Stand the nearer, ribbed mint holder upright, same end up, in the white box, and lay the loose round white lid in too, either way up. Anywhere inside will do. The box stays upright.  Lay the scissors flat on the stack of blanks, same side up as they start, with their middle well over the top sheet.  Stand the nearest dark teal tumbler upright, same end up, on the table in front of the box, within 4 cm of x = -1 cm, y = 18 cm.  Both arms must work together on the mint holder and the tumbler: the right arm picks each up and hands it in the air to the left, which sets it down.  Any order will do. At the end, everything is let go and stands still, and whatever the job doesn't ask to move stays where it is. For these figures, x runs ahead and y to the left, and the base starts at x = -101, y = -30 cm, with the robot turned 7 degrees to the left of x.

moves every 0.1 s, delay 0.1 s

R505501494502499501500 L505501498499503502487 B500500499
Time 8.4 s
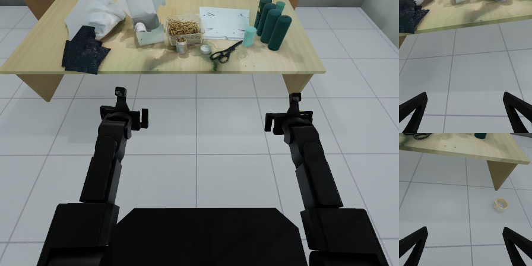C560 R575633349510555583599486497099e580606231 L436631351489555583599515503099e432606234

R509500489503498502500 L508499498498506504487
R524505470505497502500 L518499494496514509493
R539504458508496503500 L522496491495520514500
R548506450507496502500 L524497488495523516500
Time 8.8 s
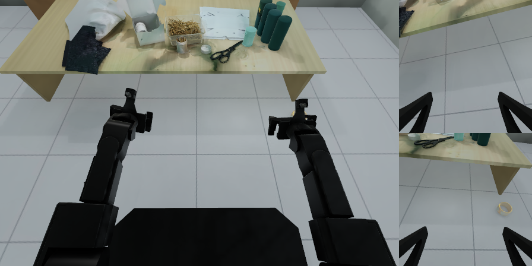C560 R578633343502547588600492502099e584605224 L443632349497560580597522487085e429606234

R548504451508496502500 L528497488495523515500
R545502453510495503500 L529497489494523515500
R545506452509495503500 L530495491494524515500
R545511453506497503500 L529492495496524515500
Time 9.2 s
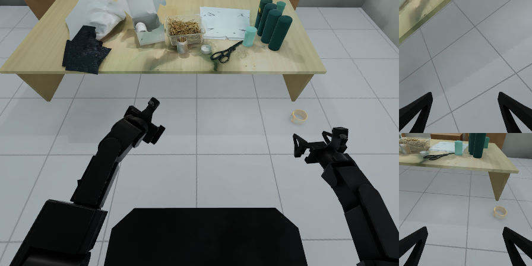C560 R595632325492531595599497510099e597597205 L457635341511571570579536451085e421602237

R543513455504497503500 L529490497497524515500
R530510468502498502500 L530493494495524515500
R523510478500500500500 L530494494495524515500
R510504490 L530494495495524514500
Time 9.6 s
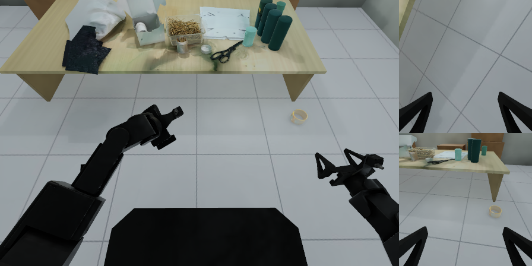C560 R608634311486523596599500515099e606589196 L470636336517581556547543423085e416598247

R504505494 L530495494494523513500
R503503496 L530497494494523513500
R502502497 L533501493493523513500
R502502497 L537501492492523513500
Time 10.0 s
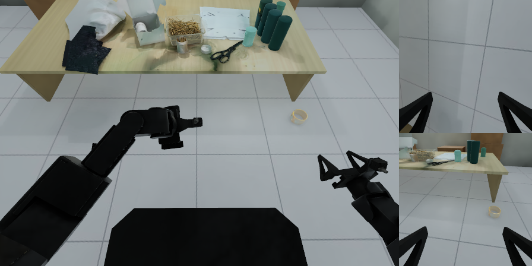C560 R610634310486522597599500515099e606588196 L481635332516590541507541409085e418594261

R502502497 L542500492492523512500
R502502497 L540500493492523512500
R502502497 L537502492492523513500
R502502497 L537502492492523513500
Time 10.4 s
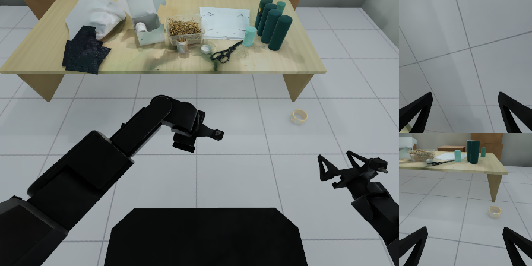C560 R610634310486522597599500515099e606588196 L495636327508596525467526410085e429589275

R502502497 L538502491491523513500
R502502497 L535502493492521513500e540470541
R502502497 L532502493493519512500e539465540
R502502497 L516502500497514511500
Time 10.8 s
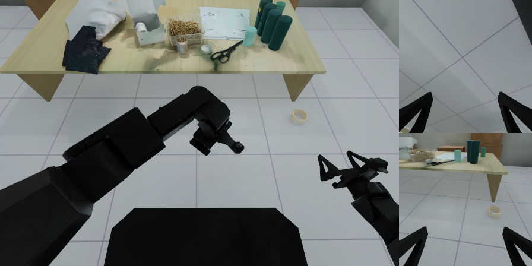C560 R610634310486522597599500515099e606588196 L509636322497599512435507425085e444582289

R501502498 L513502499497508506500
L507502498498503503500
L504501499e504491508
L503500499e500492506
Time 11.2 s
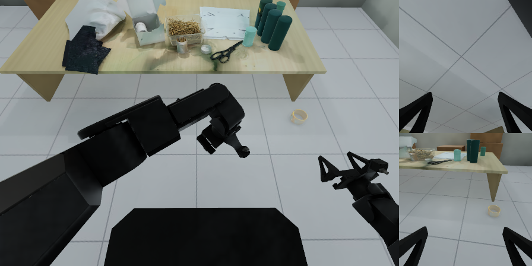C560 R610635309486522596599500514099e606588195 L513637321490599510427499432085e451576295

L499498505
L500498504
L500498503
L500498504
L501498503
L500498503
L500498504
L500498503
L500498504
L501498503
L500498503
L500498504
L501498503
L500498503
L500498503
L501498503
L501498503
L500498503
L500498503
L501498503
L501498503
L501498503
L500498503 B505500500
L500498504 B510500500
L501498503 B515500499
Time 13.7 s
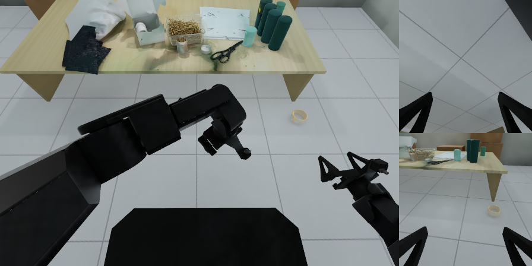C560 R610635309486522596599500514099e606588196 L513637321489599510426499433085e452574297

L501498503 B519500499
L500498503 B520500500
L500498503 B521501500
L500498503 B521501500
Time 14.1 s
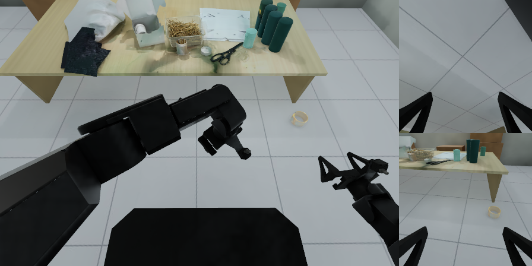C560 R615635306487522597599500514099e611589193 L518638319489599510425499434085e457575295

L501498503 B521501500
L501498503 B521501500
L501498503 B521501500
L500498503 B520501500
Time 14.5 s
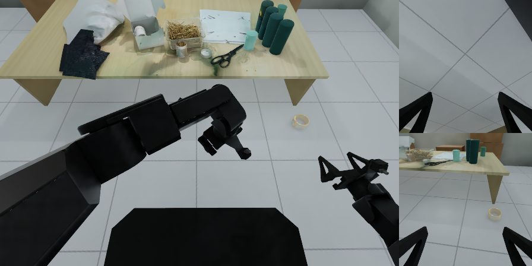C559 R612637308486522596599500515099e609590194 L515639319489599510426499433085e454576294

L500498503 B520502500
L501498503 B520502500
L501498503 B520502500
L501498503 B521502500
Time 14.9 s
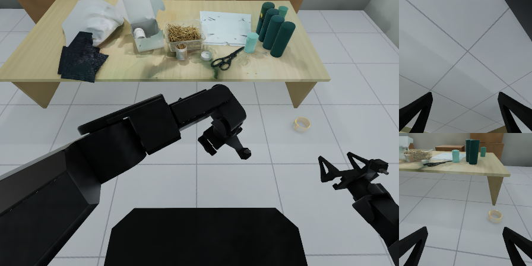C560 R609637310486522596599500514099e606590196 L513639321489599510426499433085e451576297

L500498503 B521501500
L500498503 B521501500
L501498503 B521501500
L501498503 B521502500
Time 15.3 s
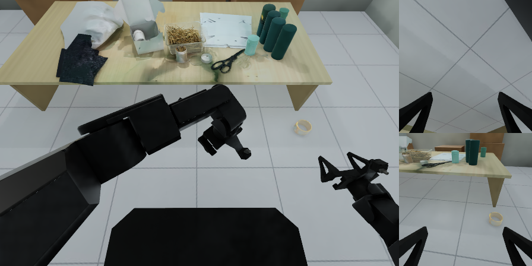C560 R612636310486522597599500514099e607589196 L515638322489599510425499433085e453575298

L500498503 B520502500
L500498503 B520502500
L501498503 B520502500
L501498503 B520501500
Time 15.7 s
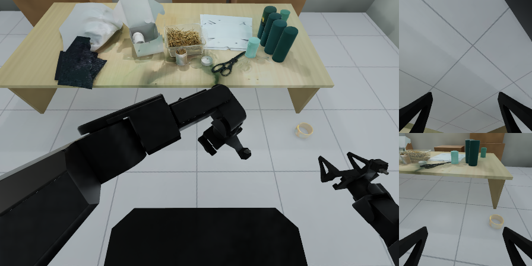C560 R613636309486522596599500514099e609589196 L516638321489599510426499433085e455575297

L501498503 B521501500
L501498503 B521501500
L500498503 B521501500
L500498503 B521502500
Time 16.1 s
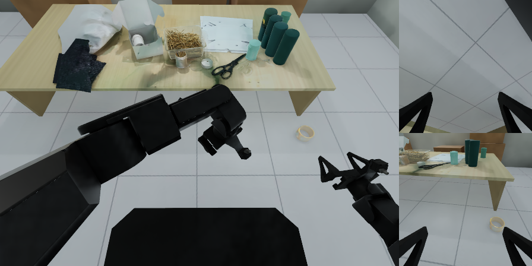C560 R612634307487522597599500514099e607587194 L515636320489599510425499433085e453573296

L500499502 B521502500
B521502500
B520502500
L500499502 B520501500
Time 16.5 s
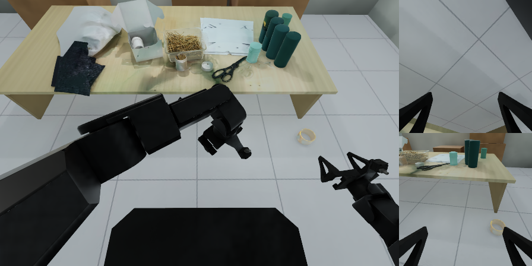C560 R611635313487522597599500514099e607588199 L515637326489599510425499433085e453574302

L500499502 B520501500
B520501500
B521502500
B521502500
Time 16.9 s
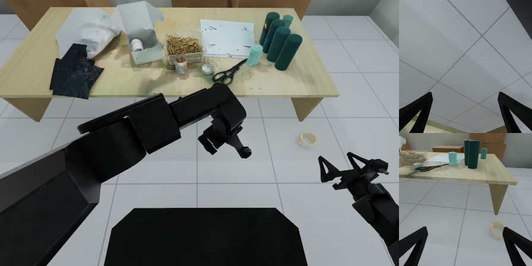C559 R609631313487522597599500514099e605584199 L513633325489599510426499433085e451570301

B521502500
B521502500
B521501500
B521501500
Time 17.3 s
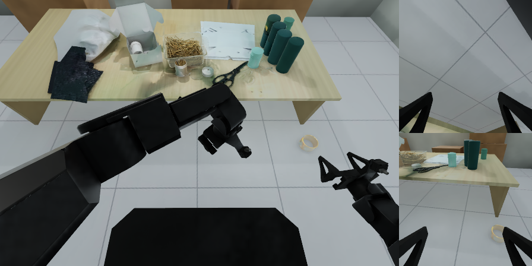C560 R608638309486522596599500514099e605591195 L512640322489599510426499433085e450577297

B520501500
B520502500
B520502500
B520502500
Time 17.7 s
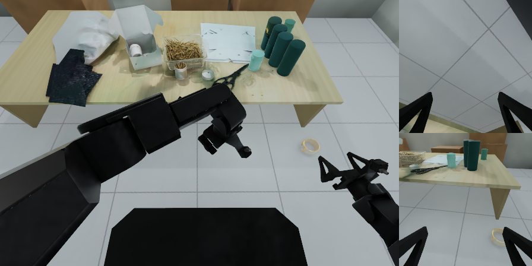C559 R610632314487522597599500514099e605585200 L513634327489599510426499433085e451571303

B521502500
B521501500
B521501500
B521501500
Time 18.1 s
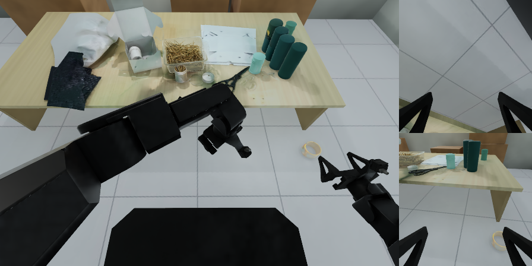C560 R611634307486522596599500514099e608587193 L515636319489599510426499432085e453573294

B521502500
B520502500
B520502500
B520502500
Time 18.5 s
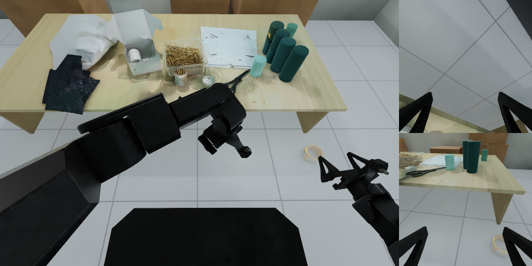C560 R611636307487522597599500514099e607589193 L515637319489599510426499433085e453574295

B521501500
B521501500
B521501500
B521501500
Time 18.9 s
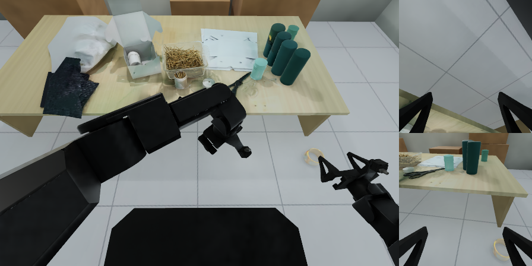C560 R619636308486522596599500514099e615589194 L522637320489599510426499433085e460574296

B521502500
B520502500
B520502500
B520502500
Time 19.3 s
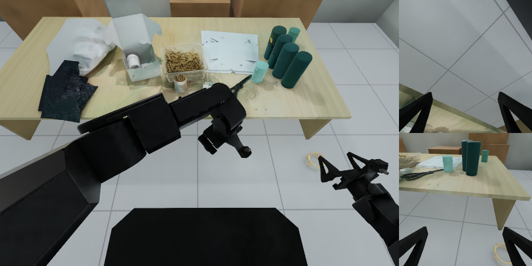C560 R606636312485522596599500515099e603589198 L509638323489599510427499432085e448575298

B520501500
B521501500
B521501500
B521502500
